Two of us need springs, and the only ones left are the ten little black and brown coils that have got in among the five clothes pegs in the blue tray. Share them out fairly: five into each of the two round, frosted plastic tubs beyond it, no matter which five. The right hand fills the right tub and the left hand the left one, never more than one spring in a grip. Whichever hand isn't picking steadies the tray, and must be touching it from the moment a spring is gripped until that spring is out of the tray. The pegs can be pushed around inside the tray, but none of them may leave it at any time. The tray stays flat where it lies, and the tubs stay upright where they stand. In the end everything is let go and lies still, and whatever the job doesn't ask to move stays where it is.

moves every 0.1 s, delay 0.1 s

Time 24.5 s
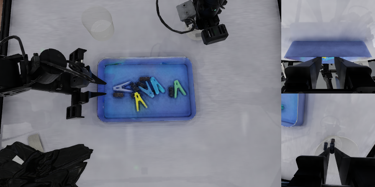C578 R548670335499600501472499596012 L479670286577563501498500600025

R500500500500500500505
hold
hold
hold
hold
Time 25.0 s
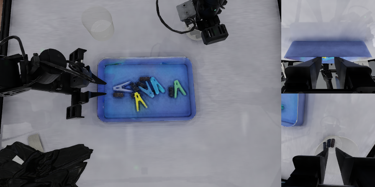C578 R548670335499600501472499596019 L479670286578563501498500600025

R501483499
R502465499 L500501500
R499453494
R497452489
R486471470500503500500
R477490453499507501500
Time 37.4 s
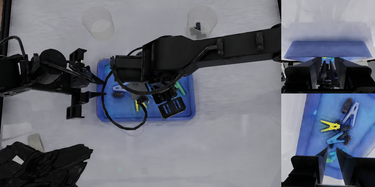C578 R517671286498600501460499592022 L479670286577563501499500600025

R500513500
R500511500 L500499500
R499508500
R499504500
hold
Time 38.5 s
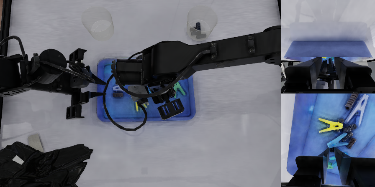C578 R517676286498600501460499592012 L479670286577563501498500600025

R500500500500500500488
R500500500500499500488
hold
hold
hold
L500501500
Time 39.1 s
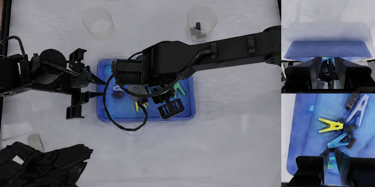C578 R517676286498600501459499591012 L479670286577563501498500600025

R503500495
R505500489
R506498486
R506497487
R504489493 L500500500
R502483498
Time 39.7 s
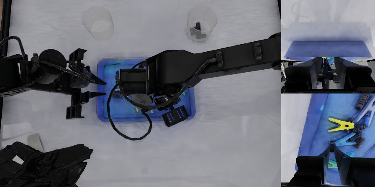C578 R519675281498600501459499591011 L479670286578563501498500600025

R501487500
R500495500
hold
L500499500
hold
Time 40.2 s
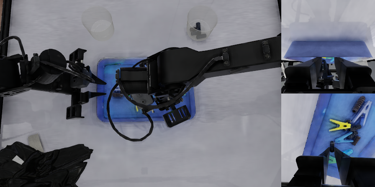C578 R519671281498600501459499591011 L479670286577563501499500600025

R504486505
R507472510500501500490
R517469530500505501490
R526474545500507500490
R532479555501508500490
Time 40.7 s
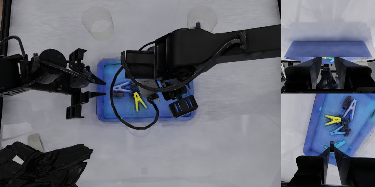C578 R524662289498600501463499593011 L479670286577563501498500600025

R532479556501508500490
R534480556500508499490
R533480556500508500490
R533485556501507500490
R533488557501508500490
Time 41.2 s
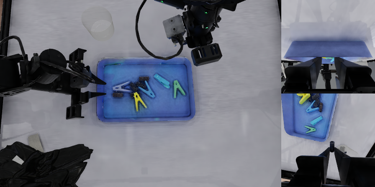C578 R539652318499600501477499597011 L479670286577563501498500600025

R526505546500507500490
R519519535500505500490
R508536517
R501545507 L500501500
R498539500
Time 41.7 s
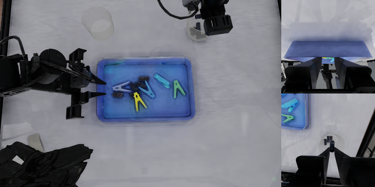C578 R548660335499600501485499599011 L479670286577563501498500600025

R499528501
R499513501
R501505499
hold
hold
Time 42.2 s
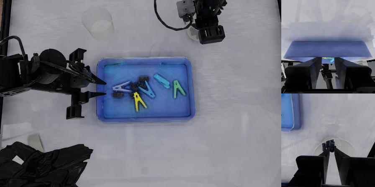C578 R548670335499600501485499599011 L479670286577563501498500600025

hold
R500500500500500500514 L500501500500500501512
R500500500500500500508 L500501500500500501512
R500500500500500500506 L501500500500500500508
hold
hold
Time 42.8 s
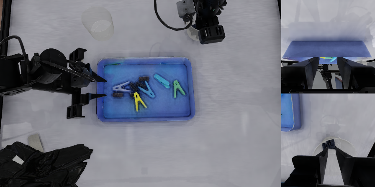C578 R548669335499600501485499599020 L479671287577564502498500600036

hold
R500482500
R502466499
R500454494 L500495499496492504500
R499452489500500502500 L499490499492484508500
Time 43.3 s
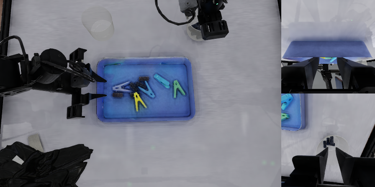C578 R548661335499600501485499599020 L479670286577564502497501600036

R493471470499502513500 L501486500489477511500
R488491452498503522500 L503483501488475511500
R484507439498504525500 L504485499489478510500
R482510436498504525500 L504489499491481509500
R482513434498504525500 L505492498492483508500
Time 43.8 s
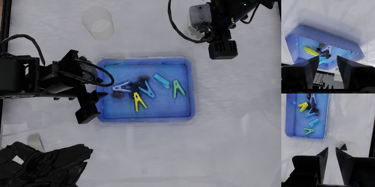C578 R544653314471596500490497599020 L479665286559579514460514591037

R483513435498504526500 L507493498492483508500
R485521447498504525500 L508495497491481509500
R488529459498504524500 L510496496490480509500
R493529479499503518500 L511497496489479509500
R497525493499502513500 L511499496489478510500
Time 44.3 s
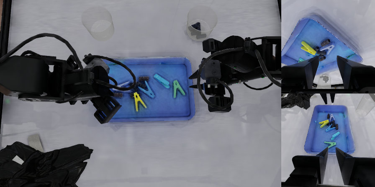C578 R537664288434575500498499600020 L483663284540590518431517570037

R498513501499501506500 L510501496490479510500
R500505500 L509501497491481509500
L508504498491481509500
L507505498490480509500
L506509498488477510500
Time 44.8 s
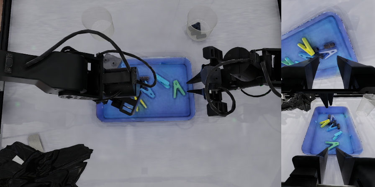C578 R537669287429570500499499600020 L487665283517598513408511539037

L505511499487475511500
L504510499490480510500
L503507500493485507500
L503503500497493502500
L502500500
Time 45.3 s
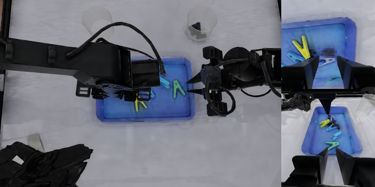C578 R537669287429570500499499600020 L488670282499600500400499505037

L501498501
L502498500
L502498500
L502498501
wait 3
R500502500
R500502501
R500503500
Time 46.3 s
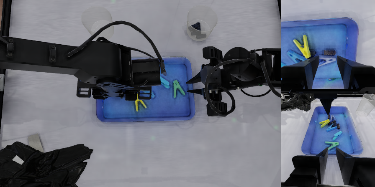C578 R537669287429570500499499600020 L489670282500600500400500504037

R500503499
R500504499
R500503500
R501503500
R501502500
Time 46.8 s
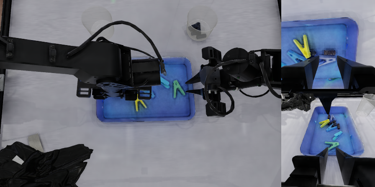C578 R537670287428569500499499600020 L489670282500600500400500504037

R501502500
R501502500
R501502499
R502502500
hold
L497507500500500501500
L495513501
L496517501
R501501500 L499517501
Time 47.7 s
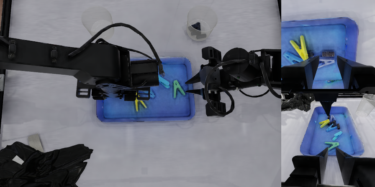C578 R537670287428569500499499600020 L488672283500600500400500503037

L500514500
R501500500 L500511500
L499506500
L499503500
hold
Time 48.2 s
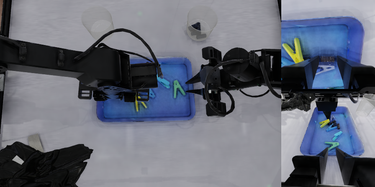C578 R537670287428569500499499600020 L488678283500600500400500503037

hold
L500501499500500501464
L500501499500500501464
L499501500500500501472
L499500500500500500472
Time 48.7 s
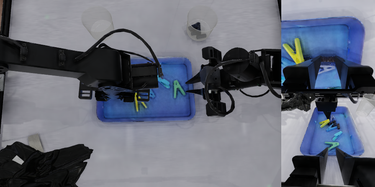C578 R537670287428569500499499600019 L488678283499600500400499504029

L499501500500500500472
hold
hold
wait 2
L499484500
L498468501
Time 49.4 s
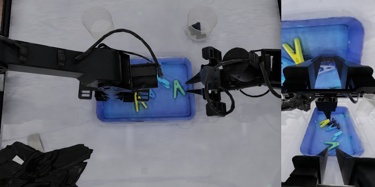C578 R537670287428569500499499600019 L488677283499600500400499504029

L496459517501509501490
L493460532501518501490
L491466549501527500490
L489472558501532500490
L488475562501533500490
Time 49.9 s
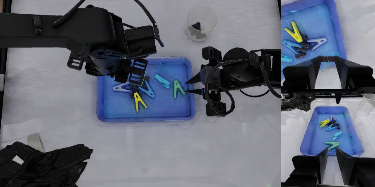C578 R537670287428569500499499600019 L484660297498600500405498530029

L488474561501532500490
L488479562501533500490
L488484563502535500490
L491500552502529500490
L493514541501522500490
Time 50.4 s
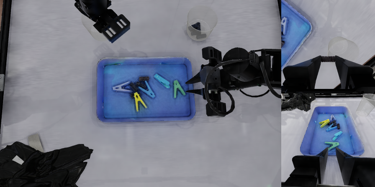C578 R537670287428569500499499600019 L477651327498600500437499578029

L498532521500511500490
L501541509500503500490
R500500500 L502537501
L501526502
L501511502
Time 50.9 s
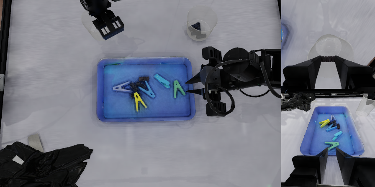C578 R537670287428569500499499600019 L475667335497600499448499586029

R500499500 L501503501
L501499501
hold
hold
L501498500
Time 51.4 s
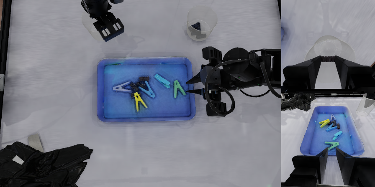C578 R537670287428570500499499600019 L475669335498600500448499585029

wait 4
L500500501500500500514
L500500500500500499507
L500500500500500500506
hold
hold
hold
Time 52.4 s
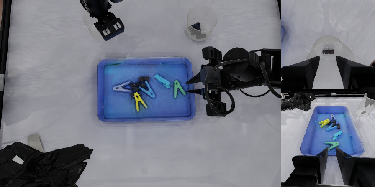C578 R537670287428570500499499600019 L475668335498600500448499585035

L499484499
L499468498
L502457495501499501500
L505455490500497501500
L517472475500485500500
